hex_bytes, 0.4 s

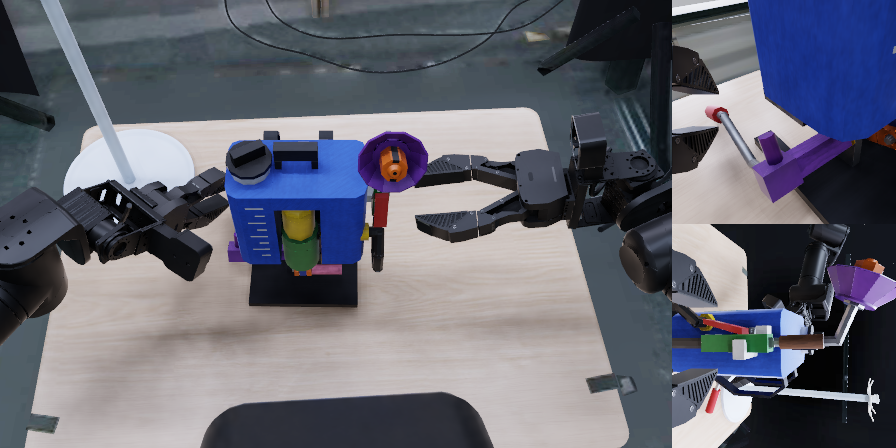R 107 707 484, -98 20 1, 1 0 100, 59. L -171 836 588, 47 55 69, -39 83 -40, 31. Camera 906, 0 84 54, 100 0 0

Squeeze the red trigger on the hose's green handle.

80280378680080080071E7FD7DF767800800800B39
